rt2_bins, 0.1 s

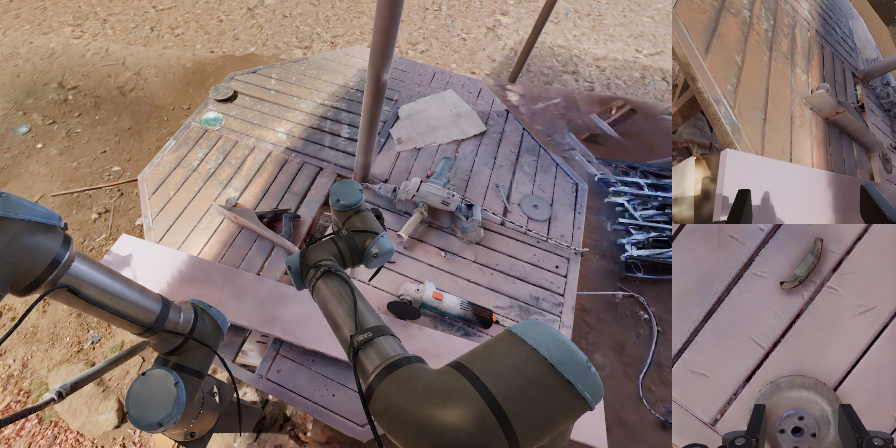R 516 91 76, 3 -8 -100, -79 -62 3, 50. L 227 801 189, 66 -51 -55, 6 -69 72, 71. Camera 94 -50 1015, 46 21 -86, 41 -91 0

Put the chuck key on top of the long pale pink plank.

0 139 115 126 122 124 109 121 128 128 128 128 128 128 48
